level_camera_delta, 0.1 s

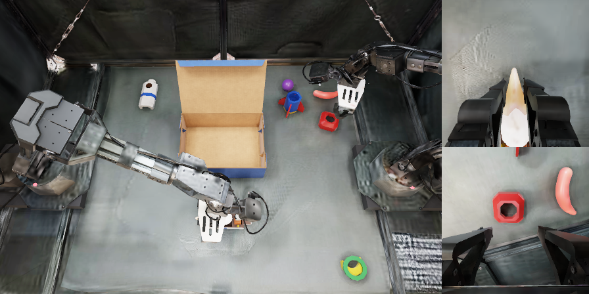R 335 747 487, 1 100 0, 33 0 94, 60. L -59 787 175, -16 99 -1, 2 1 100, 18. Camera 828, -2 90 43, 100 2 0

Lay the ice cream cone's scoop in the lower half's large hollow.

R500500500500500500501 L496511501501501503487
